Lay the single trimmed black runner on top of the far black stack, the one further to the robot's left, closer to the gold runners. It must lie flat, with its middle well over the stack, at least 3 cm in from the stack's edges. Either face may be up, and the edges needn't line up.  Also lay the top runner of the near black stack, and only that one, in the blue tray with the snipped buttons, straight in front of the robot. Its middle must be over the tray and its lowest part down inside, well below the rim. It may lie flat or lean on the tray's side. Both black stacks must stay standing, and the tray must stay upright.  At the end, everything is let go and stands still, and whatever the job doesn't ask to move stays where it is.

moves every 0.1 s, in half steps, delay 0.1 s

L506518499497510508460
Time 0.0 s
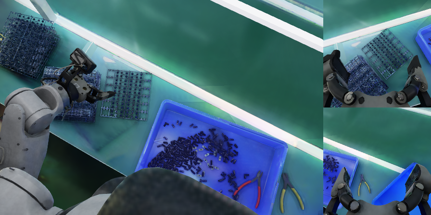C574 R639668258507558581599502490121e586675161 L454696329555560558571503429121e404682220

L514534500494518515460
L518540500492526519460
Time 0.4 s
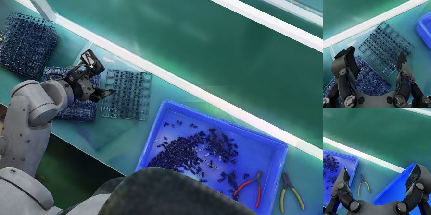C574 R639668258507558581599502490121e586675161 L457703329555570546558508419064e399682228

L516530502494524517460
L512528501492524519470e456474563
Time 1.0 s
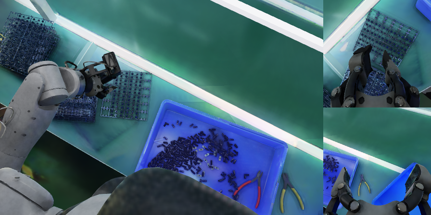C574 R639668258507558581599502490121e586675161 L461712329549583526533510406019e389675247

L512526501492524519500e466450578
L506528501492524519500
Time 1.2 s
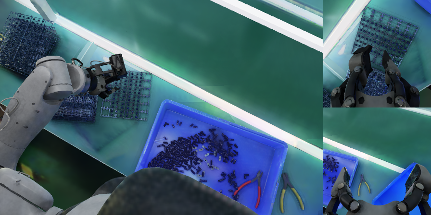C574 R639668258507558581599502490121e586675161 L462715328546587519524509403019e387671254

L508528503494524519500
L510528501494522517500e497462568
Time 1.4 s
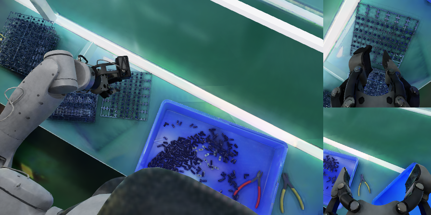C574 R639668258507558581599502490121e586675161 L463718328541590513515507401019e386668261

L512526501494522517500e497458570
L508534503493524521500
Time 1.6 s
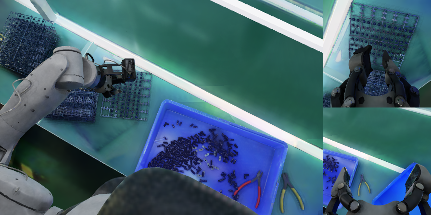C574 R639668258507558581599502490121e586675161 L464721328536593508507506400019e387665267

L514538502491528521500
L518536502494518513500e527490546
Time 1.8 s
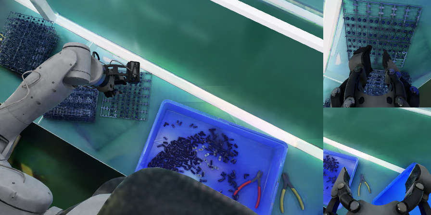C574 R639668258507558581599502490121e586675161 L464725328529596502497503400019e389664273

L518530502497508506500e512484534
L503526504499506506500
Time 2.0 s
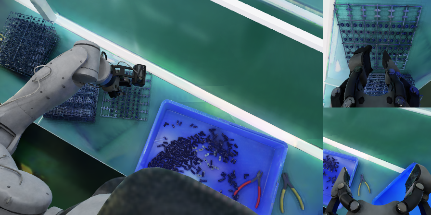C574 R639668258507558581599502490121e586675161 L467728328527596500493501400019e391663276

L504522502
L508518501e502486516
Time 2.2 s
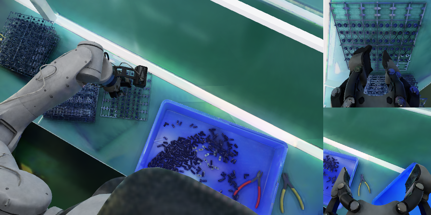C574 R639668258507558581599502490121e586675161 L467730329526597499492501400019e392663278

L508514499500502502500e499480520
L498512504
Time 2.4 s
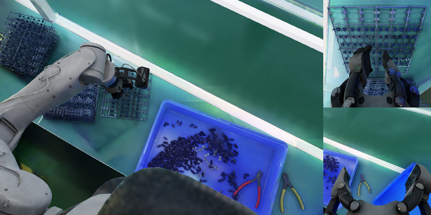C574 R639668258507558581599502490121e586675161 L468732328526597499492501400019e392662279

L502510502500502502500
L502512500
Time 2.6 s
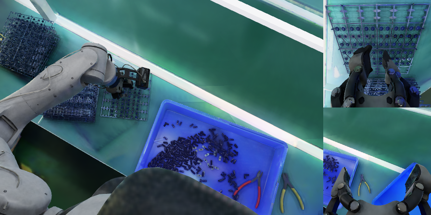C574 R639668258507558581599502490121e586675161 L468733329525597499491501400019e392661280

L506510501500502502500e504488515
L504508500e502482518
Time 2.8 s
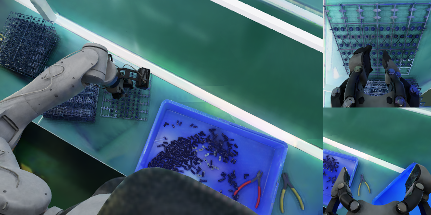C574 R639668258507558581599502490121e586675161 L469734328525597498490501400019e393661281

L498502504
hold
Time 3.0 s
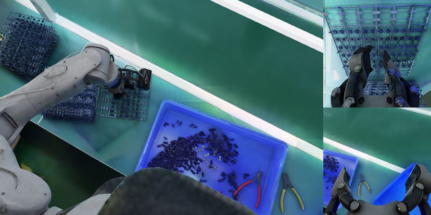C574 R639668258507558581599502490121e586675161 L468735328524597498490501401019e393660282

hold
hold
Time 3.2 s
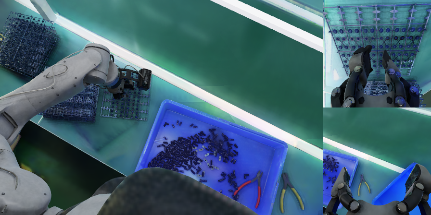C574 R639668258507558581599502490121e586675161 L468734328524597498490501401019e393659282

L498514502
L498528500
L499526496
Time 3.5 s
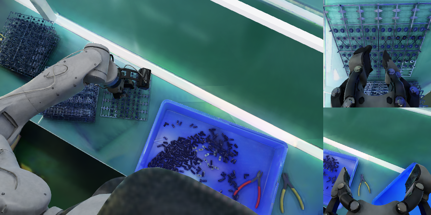C574 R639668258507558581599502490121e586675161 L468737330524597499491502400019e393660282

L501520494
L500510496498502500481
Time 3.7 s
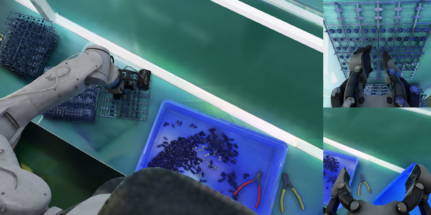C574 R639668258507558581599502490121e586675161 L468738329524597499490501400019e394660281

L500506496498502500481e499492506
L499506496500500500492e499492506
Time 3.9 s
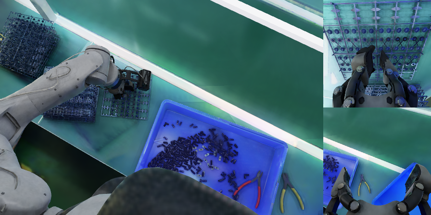C574 R639668258507558581599502490121e586675161 L468738329525597498490501401004e394660282

L499504496
L499504496
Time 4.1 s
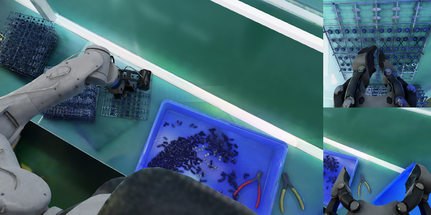C574 R639668258507558581599502490121e586675161 L469738329525597499490501400004e393660282

L497506496
L499494496
